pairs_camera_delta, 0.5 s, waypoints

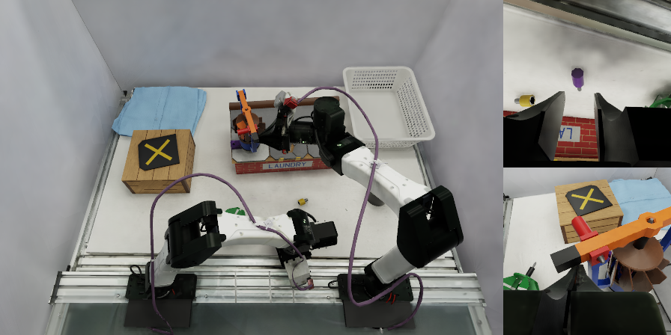R 20 -79 835, -97 -10 23, 21 -82 53, 0. L 100 204 938, 0 33 95, -96 27 -9, 34. Camera 958, -4 -51 -86

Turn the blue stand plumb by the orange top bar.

R: position x=-4 y=-5 z=-18 rotation rx=+2.8 ry=-2.4 rz=-0.3 | L: position x=-2 y=-3 z=-3 rotation rx=+0.2 ry=-1.0 rz=+1.3
